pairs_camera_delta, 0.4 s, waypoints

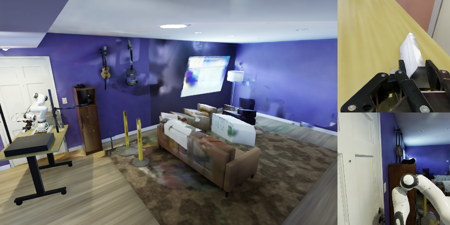R -2499 322 3067, 8 65 -75, -100 3 -9, 36. Camera 1035, 0 -95 -31

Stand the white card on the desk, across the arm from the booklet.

position x=+3 y=+2 z=+3 rotation rx=+0.2 ry=-0.3 rz=-0.5 grip=-1
